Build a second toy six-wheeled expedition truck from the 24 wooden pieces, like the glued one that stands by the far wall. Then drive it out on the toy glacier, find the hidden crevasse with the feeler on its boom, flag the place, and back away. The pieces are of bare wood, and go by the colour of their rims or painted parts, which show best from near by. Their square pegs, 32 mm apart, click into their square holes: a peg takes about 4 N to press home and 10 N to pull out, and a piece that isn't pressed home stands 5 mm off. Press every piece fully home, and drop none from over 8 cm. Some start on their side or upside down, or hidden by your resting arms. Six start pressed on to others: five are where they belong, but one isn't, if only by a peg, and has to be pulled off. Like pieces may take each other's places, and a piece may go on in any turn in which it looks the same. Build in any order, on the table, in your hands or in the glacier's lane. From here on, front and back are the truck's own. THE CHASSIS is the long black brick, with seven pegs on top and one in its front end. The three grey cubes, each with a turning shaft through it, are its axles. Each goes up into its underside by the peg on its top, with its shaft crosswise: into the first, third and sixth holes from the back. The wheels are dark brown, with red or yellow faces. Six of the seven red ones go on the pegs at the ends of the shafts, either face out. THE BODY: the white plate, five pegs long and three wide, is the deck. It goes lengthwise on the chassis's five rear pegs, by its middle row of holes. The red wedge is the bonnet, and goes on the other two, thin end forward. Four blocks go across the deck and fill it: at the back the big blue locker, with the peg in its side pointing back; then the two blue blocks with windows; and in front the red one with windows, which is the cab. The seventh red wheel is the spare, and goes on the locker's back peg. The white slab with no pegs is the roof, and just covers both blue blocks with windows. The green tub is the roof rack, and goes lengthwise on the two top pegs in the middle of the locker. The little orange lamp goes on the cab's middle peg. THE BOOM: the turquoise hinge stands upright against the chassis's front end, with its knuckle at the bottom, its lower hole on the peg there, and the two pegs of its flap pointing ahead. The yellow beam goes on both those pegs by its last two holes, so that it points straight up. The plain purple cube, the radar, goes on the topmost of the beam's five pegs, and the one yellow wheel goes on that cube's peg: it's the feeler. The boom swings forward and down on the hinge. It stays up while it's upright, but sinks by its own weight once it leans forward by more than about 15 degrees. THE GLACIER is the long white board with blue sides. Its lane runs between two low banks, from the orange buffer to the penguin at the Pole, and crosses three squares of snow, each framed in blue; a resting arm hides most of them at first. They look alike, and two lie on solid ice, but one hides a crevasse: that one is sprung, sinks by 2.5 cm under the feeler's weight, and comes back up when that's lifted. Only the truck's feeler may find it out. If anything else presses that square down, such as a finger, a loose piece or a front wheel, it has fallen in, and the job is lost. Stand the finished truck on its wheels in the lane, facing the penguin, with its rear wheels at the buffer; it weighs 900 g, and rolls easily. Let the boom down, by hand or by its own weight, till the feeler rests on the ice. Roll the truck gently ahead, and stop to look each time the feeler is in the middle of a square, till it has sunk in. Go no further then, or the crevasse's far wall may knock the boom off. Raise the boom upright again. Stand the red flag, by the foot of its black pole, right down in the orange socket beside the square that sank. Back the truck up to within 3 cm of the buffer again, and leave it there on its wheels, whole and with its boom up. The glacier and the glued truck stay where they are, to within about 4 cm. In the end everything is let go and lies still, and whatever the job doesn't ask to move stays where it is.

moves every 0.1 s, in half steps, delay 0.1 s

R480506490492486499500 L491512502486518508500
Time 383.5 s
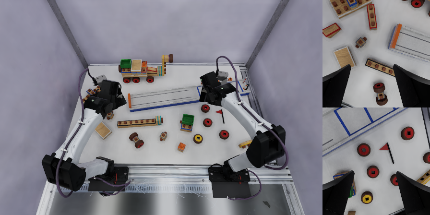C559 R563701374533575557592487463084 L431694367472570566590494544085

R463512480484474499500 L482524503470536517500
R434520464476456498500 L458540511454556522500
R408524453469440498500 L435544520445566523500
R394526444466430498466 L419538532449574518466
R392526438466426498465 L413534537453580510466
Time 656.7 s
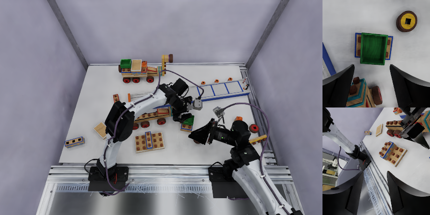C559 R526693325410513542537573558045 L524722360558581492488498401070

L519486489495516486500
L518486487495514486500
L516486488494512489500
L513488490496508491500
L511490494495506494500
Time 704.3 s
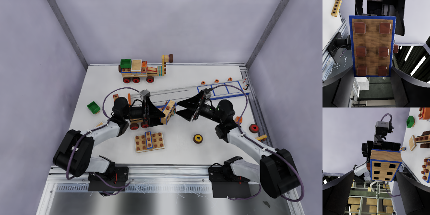C559 R513676350411497545500600506084 L498682339600498504498400504063

R604582510483502470500 L493532525535488517490
R626584526485520466500 L485540544557482527490
R631576530489528466500 L477538559577474533490
R631570525491534464486 L472528576591474539490
R628562525493536463486 L470526580598476545490
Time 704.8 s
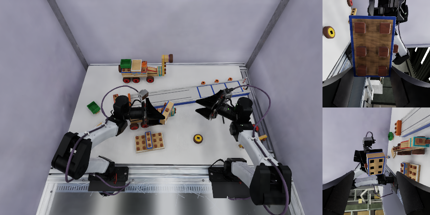C559 R538684358421511561516599504082 L496689342599509511511402485063

R627558518490538460490 L471530579598482552490
R627560510488538457500 L471534579597484557490
R628566502483540453500 L470534577594490563490
R628574495478542449500 L472530576592496567490
R624580483471540447500 L476524575590502571490
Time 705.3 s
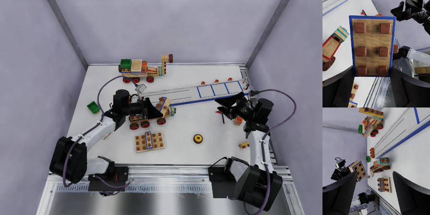C559 R566691364450528582540591494070 L492696354591528529540429442063

R623584474465538446500 L481522571586508573490
R621586465460536445500 L490524564578514572490
R621588458455534446500 L495524561570516568490
R619590452450532445500 L505512551554514552490
R618592448445530446500 L513496540541512535490
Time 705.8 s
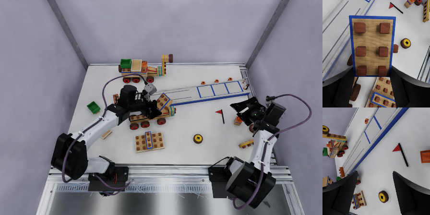C559 R590703361488551585563570467070 L490703363579547539553479418063

R617588443444528444500 L511484532529506519490
R619582442442528446500 L507478527522504509490
R620574446443528443500 L507476522515502504490
R620568454444530442500 L508476521513500500490
R612566469451528444500 L510474520512500499490
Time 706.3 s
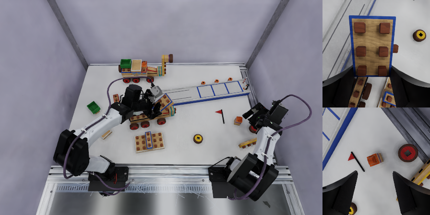C559 R612717353524572566571533438070 L490705365575553540551494414063

R602566487460526445500 L511474519510500497490
R561580492467514465500 L510474517510500497490
R523598488471506484500 L510482513508500497490
R503578483478500497500 L506490508
R495552486484498499500 L504494505
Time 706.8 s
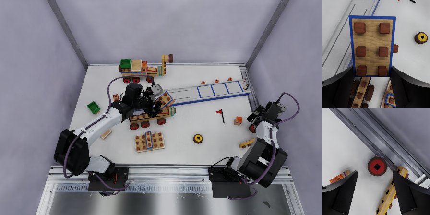C559 R626728352548574547567503426070 L491702366574552542551497414063

R493528490490496500500 L504494505
R490524490491496502500 L502494503
R486528485488496504500 L501496502
R484530482486496505500
R485530484486496505500
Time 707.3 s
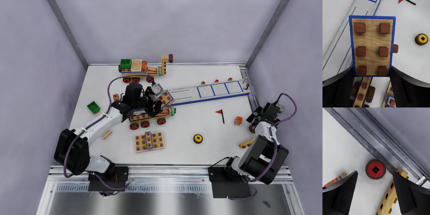C559 R627730352550573546567501426070 L492702367575550543551498414063

R486524485489498506500
R490516487494500505500
R493508490
R496504495
hold
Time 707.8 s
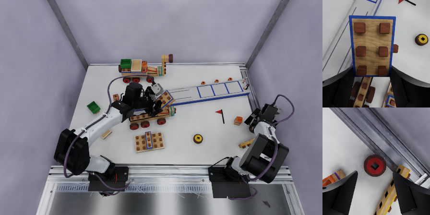C559 R625733350548576544568499427070 L492702367575550543551498414063

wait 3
R504510505
R506520508
R507528510
R510528513
R512516516
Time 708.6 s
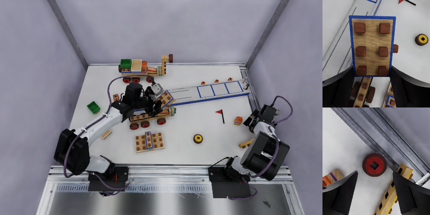C559 R624737349547578541568498427070 L492702367575550543551498414063

R514510519506500495500
R514508519506500495500
R515510516505500496500
R514512515505500496500
R512506513505502496500
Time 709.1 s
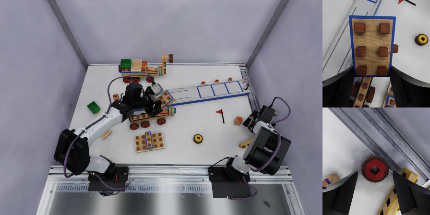C559 R625741351547578541568498427070 L492702367575550543551498414063

R511502512505502496500
R509498508505502496491
R509496508505500496491
R508496507505500496493
R508496507
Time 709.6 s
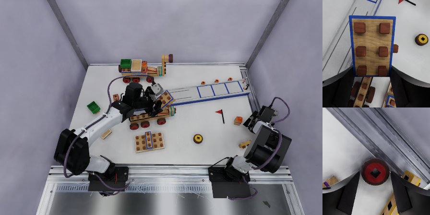C559 R626742351547578542568498427061 L492702367575550543551498414063

R506498505
R505498504
R504500502500500500460
R503500500500500500460
R500500500500500500460
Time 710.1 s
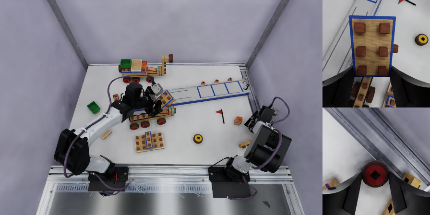C559 R626741352548576543568499427051 L492702367575550543551498414063

R498500501500500500460
R498500501498500501460
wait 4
L500472490506500485490
L502442479514498472490
L496416451522498459490
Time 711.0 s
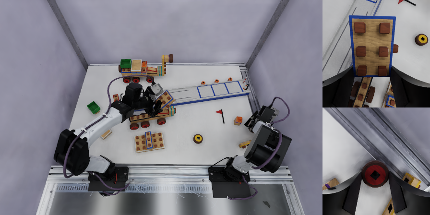C559 R627741352548576543568499427051 L492701366575549543551498414063

L495398429528498450490
L508420420523502461490
L525450419514506475490
L529478451505506486490
L516504485
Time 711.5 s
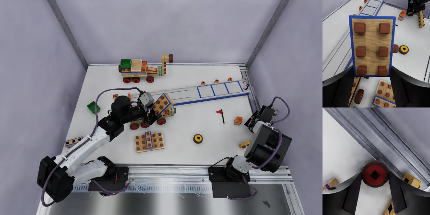C559 R627741353548576543568498427051 L492687351585525546547500412063

L502514509496492498490
L499510516497490500490
L499506516499492498490
L501504514499494498490
R491484492495496504490 L500504513
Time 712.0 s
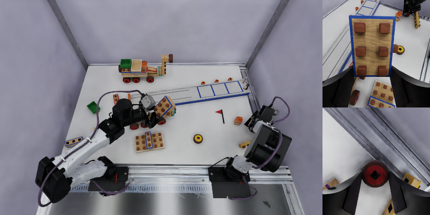C559 R627741353548577543568498427051 L493687349585525546548499412063

R484468485490490507490 L502506509
R466436501494470502490 L501506504
R451404521502450496490
R435384546513432488490
R418380558518418484490
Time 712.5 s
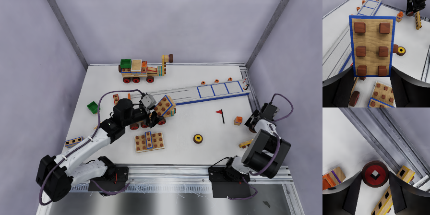C559 R623734351543579543575496434051 L493688350585525547549498413063

R406394555519412481490
R400402549519410479490
R396408545522408476490
R393408544525408474490
R390410539530408473490
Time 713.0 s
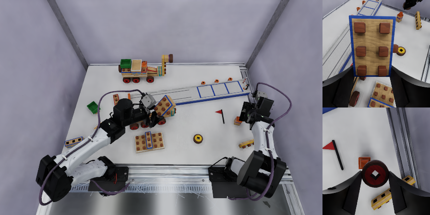C559 R607717359524571566597490476051 L493688350585525547549498413063

R386410537533408471490
R384412531537408470490
R381414528540408470490
R379418522543410468490
R378422516545410469490
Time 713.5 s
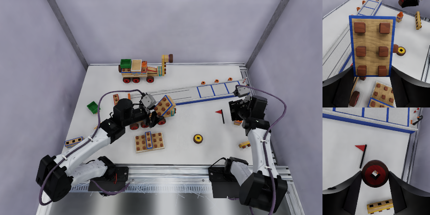C559 R588705363496559581594475523051 L493688350585525547549498413063

R374426511549412469490
R375430506552412469490
R373434500555414470490
R372440492556414471490
R374444484560416473490
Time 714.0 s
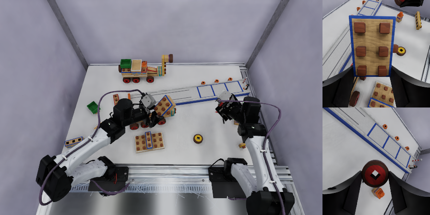C559 R567694364464544582567451556051 L493688350585525547549498413063

R375442478564416475490
R373442470568418477490
R374440464569420479490
R374440454573420481490
R379442448575422484490
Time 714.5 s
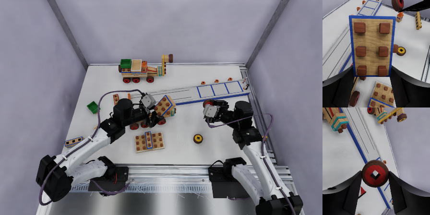C559 R546688359434530569529426561051 L493688350585525547549498413063

R383444440577424490490
R387444432580424493490
R390444422582426496490
R393444415584426500490
R398450409584428505490
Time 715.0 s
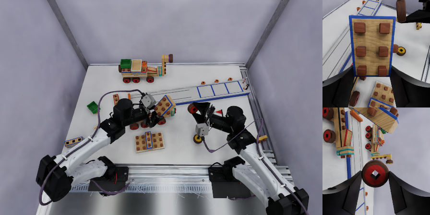C559 R526682349411515543501407536051 L493688350585525547549498413063

R402458408583432508490
R413472423570440510490
R422482436561448512490
R441494474539464509490
R454506502522478506490
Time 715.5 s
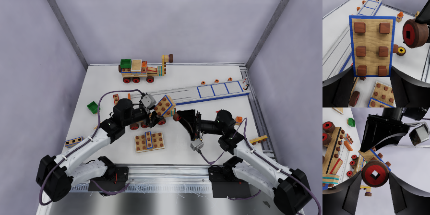C559 R509681338401505512495400503051 L493688350585525547549498413063

R474498502515486506490
R487480492514488509490
R494462482518488511490
R496462478518488511490
R496466481514490509490
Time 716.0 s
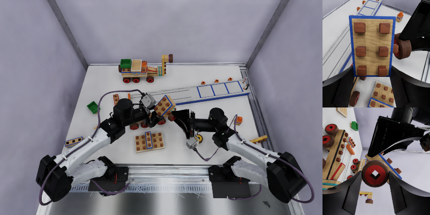C559 R505685341401507508493400502051 L493688350585525547549498413063

R496468481514490509490
R497472482512492509490
R499478486509494506490
R500486490505496504490
R498498494
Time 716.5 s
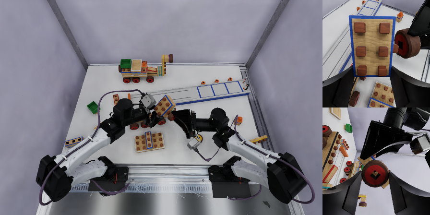C559 R505681339400502505498400495051 L493688350585525547549498413063

R499506498
R500508503
R501510504
R501510504
R501510504
R501510504
R501510504
R500508503
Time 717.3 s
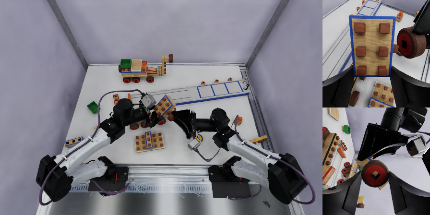C559 R504680338400501503498400494051 L493688350585525547549498413063

R500506503
R501506502
R501504502
R501504502
R501504502
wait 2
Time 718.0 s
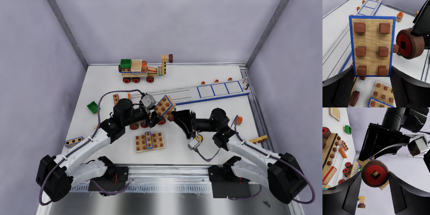C559 R504681338400502503498400495051 L493688350585525547549498413063

hold
R498502501495502504490
R498504504490502507490
R496504505486502511490
R498502504485504514490
R498492507491504512490
R496486508497502510490
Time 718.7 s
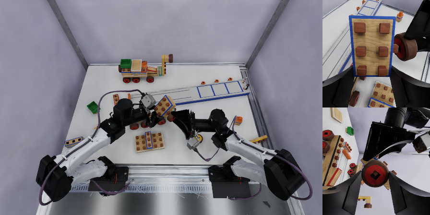C559 R504684340400500505500400503051 L493688350585525547549498413063

R496484515500506507490 L506500491499506498490
R500484520502510506490 L512500479497512500490
R498488514501508504490 L513494480499512498490
R496494508501506504490 L514488482501512494490
R495498506498504504490 L514482485502510493490
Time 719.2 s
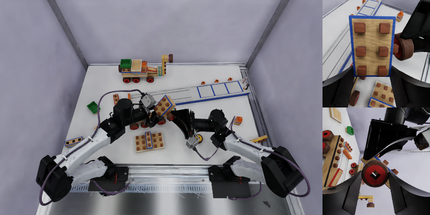C559 R504684341400499506501400506051 L493688350584526547549498413063

R494502502496502501490 L515474486506510491490
R496506498 L518468487507510490490
R495510496493500498490 L519464486509512488490
R495498496498500501490 L516476485504510492490
R493484498502502503490 L515488484502510496490
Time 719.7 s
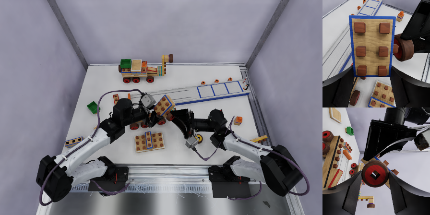C559 R503684341400499506501400506051 L493688350584526547549498413063

R493476498506502505490 L514498482499510498490
R495468496510502507490 L511506482497510500490
R497466500510502507490 L511508482496510501490
R497462500512502509490 L511510482496510501490
R496464501512514509490 L511508482496510501490
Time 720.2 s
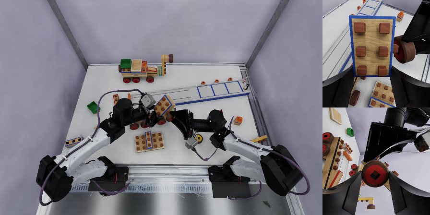C559 R502684340400499505501400506051 L493688350584526547549498413063

R494466502509526508490 L513506480497510500490
R494470505508538507490 L515502479497512500490
R499482516504546505490 L515498479499512498490
R503500525498554501490 L515496479499512498490
R507510530497556500490 L515494479500512497490
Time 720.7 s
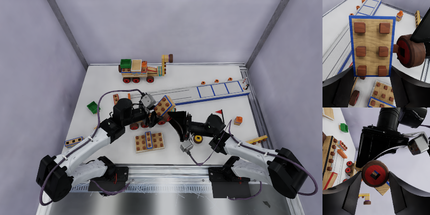C559 R500680338401496516504400503051 L493689350585526547549497413063

R511510534499558498490 L518494474499514496490
R514508539499558498490 L522492469499518496490
R520508540499548498490 L524492462499522496490
R522506543499540498490 L526492458496524495490
R524504542499530498490 L527490455498526494490
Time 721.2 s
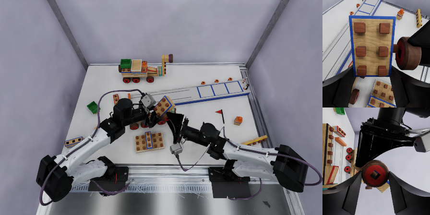C559 R498682339407497537504400503051 L492690350584527547549497413063

R525502541500516500490 L528488457498526494490
R527500543502506499490 L528486454500526493490
R525500541 L528486454500526493490
R524500539500510500490 L528486454500526493490
R518498531500514500490 L530486450497528492490
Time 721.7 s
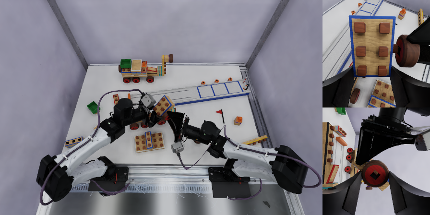C559 R499682340406498535503400503051 L492690351583528548551497414063

R518498531500514500490 L532486449497530492490
R518498531500516500490 L530488450497530492490
R518498531500516500490 L532486449497530492490
R518498531500516500490 L532486449497530492490
R518498531500516500490 L532486449497530492490
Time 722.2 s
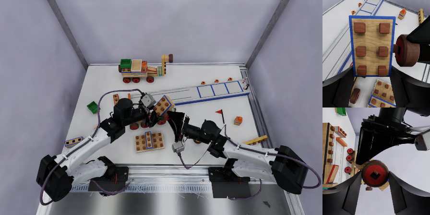C559 R499682340406498534503400503051 L492690351583528548551497414063

R514498515500510500490 L522486466500520493490
R509500506500506500490 L515484479502512493490
R506500495500502500490 L510484490504506495490
R505500494 L508484494504504495490
R507500490 L508484494504504495490
R510498490501502502490 L508484494504504495490
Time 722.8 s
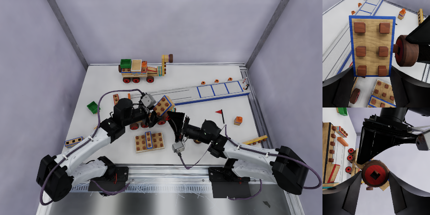C559 R499683340406499534502400504051 L492690351583528548551497414063

R512492489494500499490 L508484494504504495490
R512486493488500497490 L506484495504502495490
R511482494478502494490 L505484496505502496490
R509472498475502493490 L506484498505502496490
R506464501474502495490 L504486499
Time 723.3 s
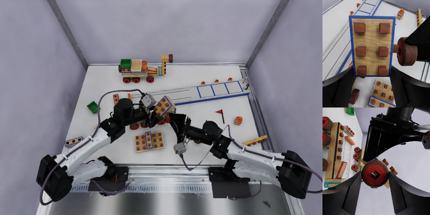C559 R501685339406506534497401511051 L492690350584527547549497413063

R508468501472502493490 L503486500
R509476498471500491490 L501490502
R510478500471502491490 L500492500
R509478498479500495490 L500496500
R505478496487498500490
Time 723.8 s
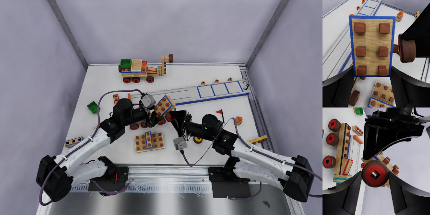C559 R502682339408519534491404527051 L493688350585525547549498413063

R502480496495498504490
R499472496499498506490
R498464497504498509490
R498462497504498509490
R498464497504498509490
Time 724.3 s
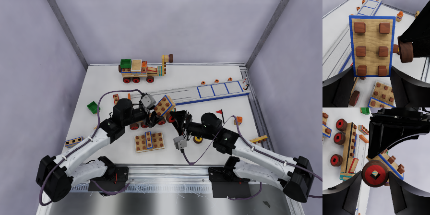C559 R503684339409523533488406532051 L493688350585525547549498413063

R499468498504498509490
R499480498502498506490
R498492501
R500496503
R500496503
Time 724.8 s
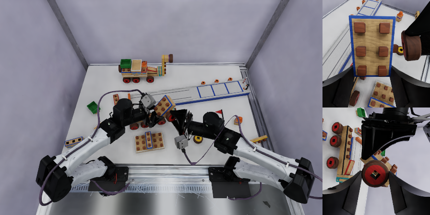C559 R503680338407520532490405531051 L493688350585525547549498413063

R500496503
R498496501
hold
hold
hold
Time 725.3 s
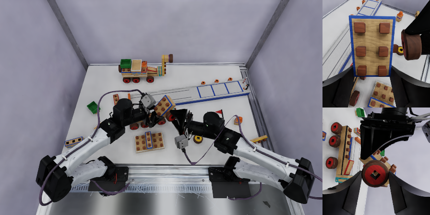C559 R503679338407519532491405531051 L493688350585525547549498413063

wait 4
R497506502502502499490
R495508504
R493506508
R493506510
R496502515504504499490 L506500491497506500490
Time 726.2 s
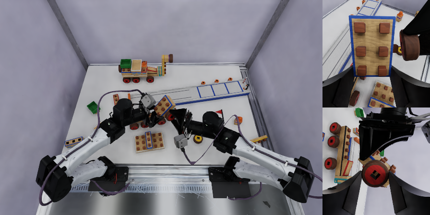C559 R502679339407519533491405530051 L493688350585525547549498413063

R501496519506508501490 L512500479496512498490
R501498512506506501490 L513496480498510497490
R498506504502504499490 L511492484499508496490
R497512500500502497490 L513486488501508494490
R497520500499502496490 L513480488502508493490
R498524497498500494490 L514474489504508492490
R496528495495498494490 L516470488504508489490
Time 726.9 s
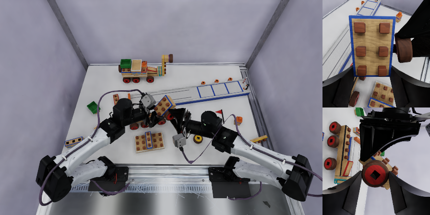C559 R501680340408519533491405530051 L493688350585525546548498412063

R503530500497502492490 L515474486503510490490
R508534507497504492490 L514480485504510492490
R510538510496508491490 L514478485504510492490
R514542512494508489490 L515476484503510490490
R513546510493508488490 L515474484504510489490
R516550511492510486490 L515470484504510489490
R513550510502508493490 L515472484504512489490
R510548513514508499490 L515476484503512490490
R508548514525508507490 L516478481503512490490
R507544512532508509490 L517480480501512492490
R504542512534506509490 L517484480501514492490
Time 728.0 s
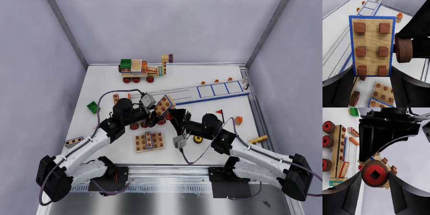C559 R501680341407510535497403522051 L493687350585525547549498413063

R504538512536508511490 L516486478500514493490
R506530515536508511490 L519492471498516494490
R507522512533508511490 L521498467496520495490
R508520511526508508490 L519498466496520495490
R510516507518508504490 L525500459495524496490
